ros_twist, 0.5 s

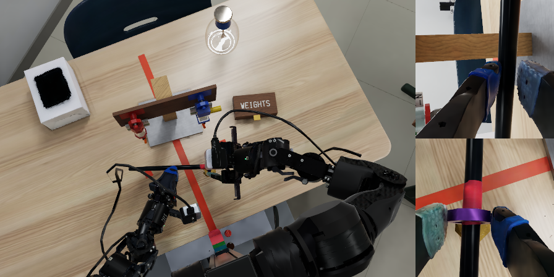R 226 -50 123, 27 65 -72, 94 -34 4, 26. L 252 32 121, 71 -63 -32, -31 12 -94, 11. Camera 76 21 1105, 21 -9 -97, -39 -92 0

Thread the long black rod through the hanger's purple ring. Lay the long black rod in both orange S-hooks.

right_twist: {linear: {x: 0.010, y: 0.024, z: -0.001}, angular: {x: 0.00, y: 0.00, z: 0.00}}
right_gripper: {position: 0.010}
left_twist: {linear: {x: 0.000, y: 0.000, z: 0.001}, angular: {x: 0.00, y: 0.00, z: 0.00}}
left_gripper: {position: 0.000}
